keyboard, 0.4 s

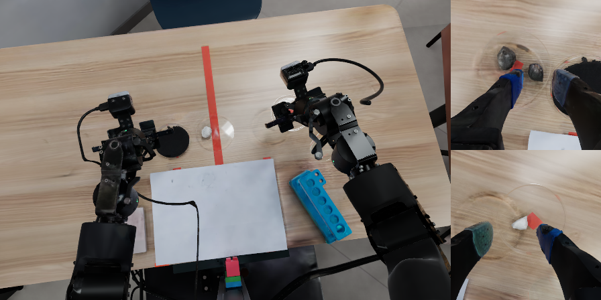R 149 684 273, -17 89 42, 91 -2 41, 41. L -194 695 212, -12 89 45, 97 0 25, 28. Camera 748, 0 97 24, 100 0 0

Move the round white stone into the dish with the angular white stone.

R> a51 r5 s24 i3 e1 j2 L> d4 r41 s17 x1
